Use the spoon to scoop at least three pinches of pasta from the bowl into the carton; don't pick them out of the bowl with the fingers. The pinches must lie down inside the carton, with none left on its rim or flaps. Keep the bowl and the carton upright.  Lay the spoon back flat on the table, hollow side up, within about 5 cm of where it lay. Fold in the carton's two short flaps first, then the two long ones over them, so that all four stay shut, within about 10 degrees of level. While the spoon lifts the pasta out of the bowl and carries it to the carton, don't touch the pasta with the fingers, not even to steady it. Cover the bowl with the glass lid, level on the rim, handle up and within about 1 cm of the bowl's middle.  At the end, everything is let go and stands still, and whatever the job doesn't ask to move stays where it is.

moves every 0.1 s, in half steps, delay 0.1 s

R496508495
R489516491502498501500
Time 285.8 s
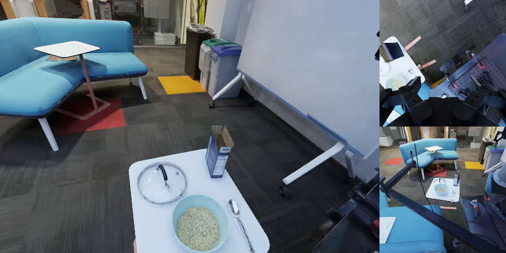C536 R626522356501600496598499483085

R474542476504494500500
R459566463506492501500
R435602440511486501492
R416632425513482501492
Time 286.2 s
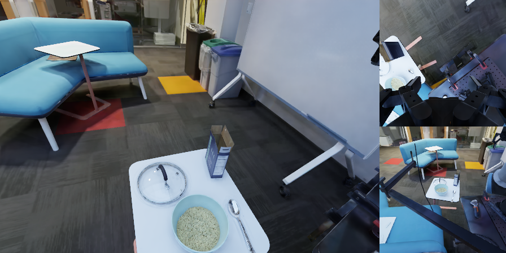C536 R623525354500600498599499485085

R398662408516480500486
R385682394518476501486
R379696385520476502486
R375704379520474502489
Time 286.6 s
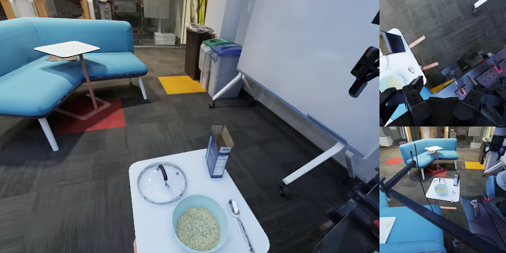C536 R611543345500600504600500493075

R373708375520474502487
R374708374521472500489
R374710374521472500488
R375710372521472500489
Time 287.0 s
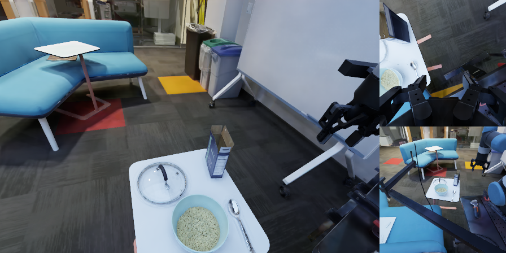C536 R595567332498599513600501504064

R377708373521472500488
R378708374521474503490
R388694381520476502489
R396682388518478501491
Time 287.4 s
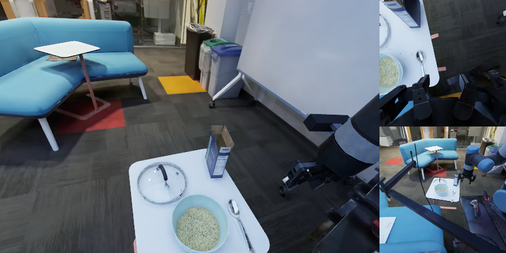C536 R579591318496598521599501515053

R412656404515480502492
R424634418513482501493
R445602439511486501500
R459576454507490499500
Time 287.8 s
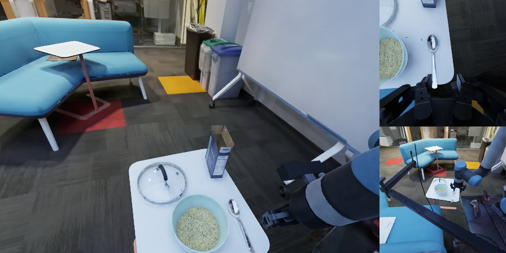C536 R567610306493596527597501524045

R475548472504494500500
R487530483
R494516490
R498508495
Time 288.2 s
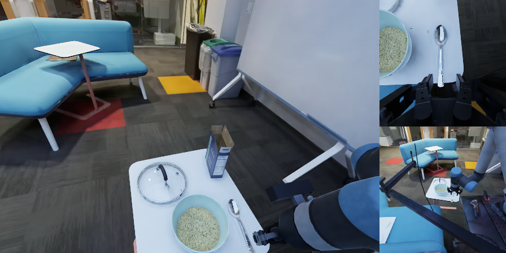C536 R563617302492595529596500527043

R502504497
R502504497
hold
hold
hold
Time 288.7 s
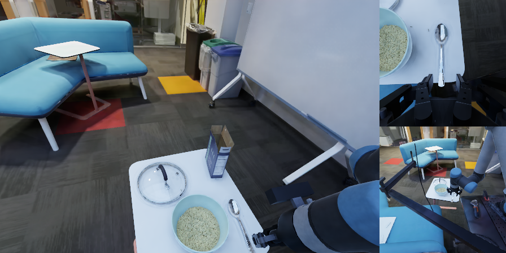C536 R563618302492595530596500527043

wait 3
R498504508
R495508513
R485524531500500500489
R478538547500500500489
R470552561500500500481
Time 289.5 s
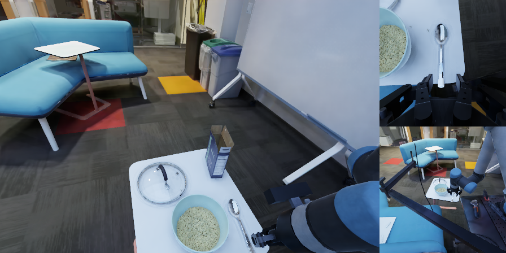C536 R563620303492595530596500527043

R465562570500500500481
R469562563500502500487
R474560554500502500490
R483548539
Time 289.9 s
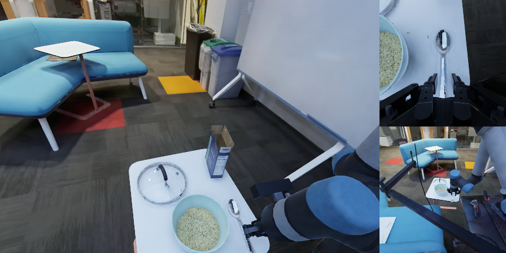C536 R559626310492595530596500527025

R490536526
R493524517
R496514511
R496508507
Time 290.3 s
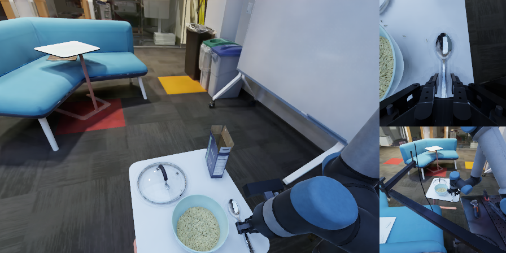C536 R558631313492595530596500526022

R497504505
R498502503
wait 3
R499502502
hold
R500502500
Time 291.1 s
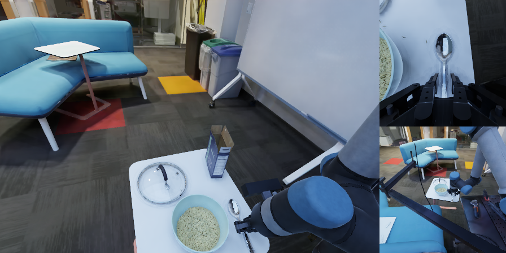C536 R557632314492595530597500526022

R500504500
hold
hold
R501504498
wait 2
R500502500
R500502500
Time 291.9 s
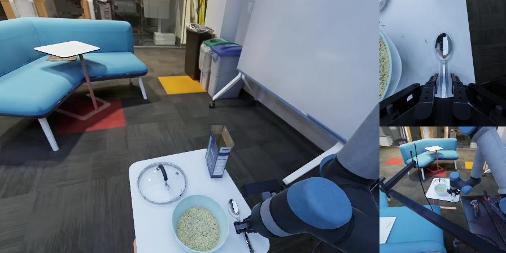C536 R557633314492595530596500526022

hold
R500504500
hold
hold
R500504500
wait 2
R500502500
R500502500
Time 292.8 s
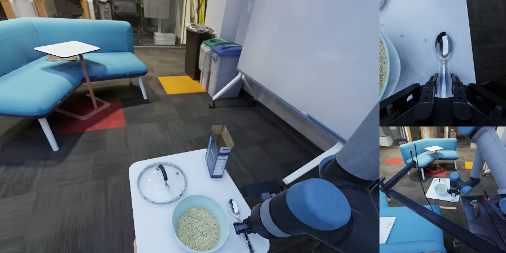C536 R557634314492595530596500526022

R500502500
R500504500
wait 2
R500500500
hold
R500498500
R501496498
R501494498
R502492497
R502494497
R501494498
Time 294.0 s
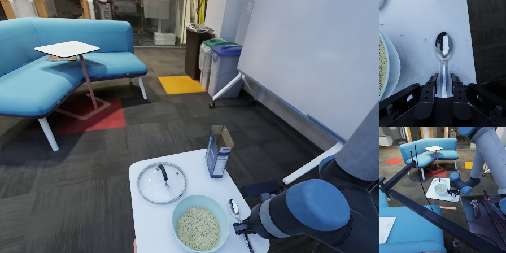C536 R557634314492595530597500526022

R503496499
R502500501
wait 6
R500500500500500500478
R499500502500500500478
R499500502500500500478
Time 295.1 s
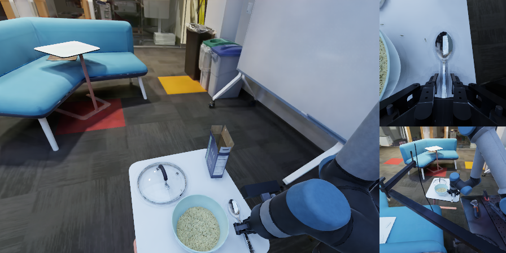C536 R557634314492595530596500526022

hold
R500500500500500500488
R500502500500500500493
R501490498500500500493
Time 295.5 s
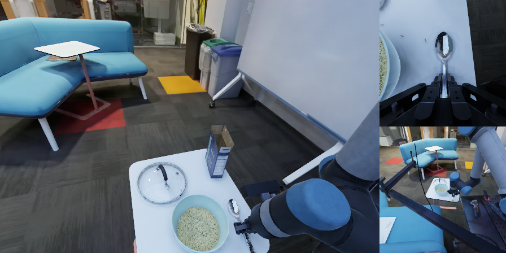C536 R557634314492595530596500526007

R501480498500500500493
R501450494
R500422491500498500493
R495390484498490492493
R490368476495482484493
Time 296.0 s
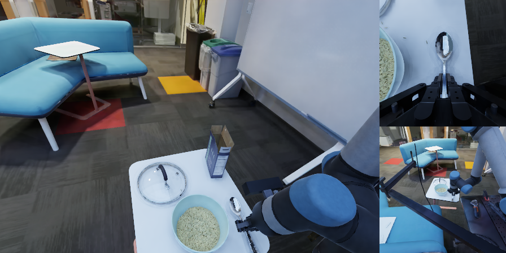C536 R557629314492595530596500526007

R479358468489464466493
R468356459486448451493
R452366455480430434493
R441378453475418422493
